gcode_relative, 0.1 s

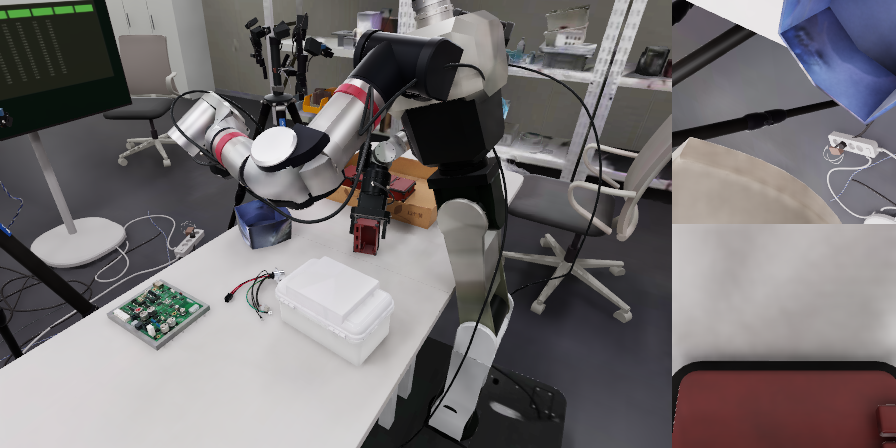R 159 -11 56, -19 60 -77, -95 -30 0, 87. L 406 246 325, 35 -66 -67, 4 72 -69, 45. Camera -332 924 745, 46 -71 -53, -84 -54 0

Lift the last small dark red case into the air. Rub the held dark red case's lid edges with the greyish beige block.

T1 G91 G1 X0.2 Y0.1 Z0.6 A-0.8 B-0.4 C-0.1 S87.8
T2 G91 G1 X0.0 Y0.0 Z0.0 A0.0 B0.0 C0.0 S0.0
